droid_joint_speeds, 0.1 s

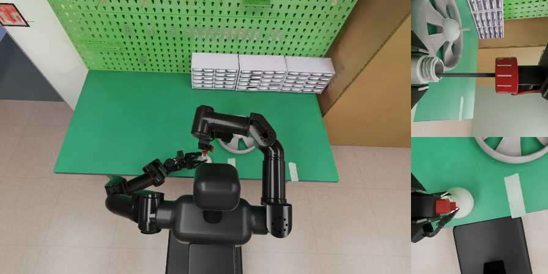R joints -107 -1 97 -82 90 -86 -19, 393 43 291, -2 -1 -100, -99 16 2, 26. L joints -22 51 -68 -93 42 -24 -21, 398 44 137, 36 -93 -10, -93 -36 -1, 35. Camera -151 36 1397, 48 1 -88, 5 -100 2

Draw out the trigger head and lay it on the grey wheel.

[-0.44, 0.01, -0.05, 0.00, 0.44, -0.11, -0.86, 1.00, 0.00, 0.00, 0.00, 0.00, 0.00, 0.00, 0.00, 1.00]
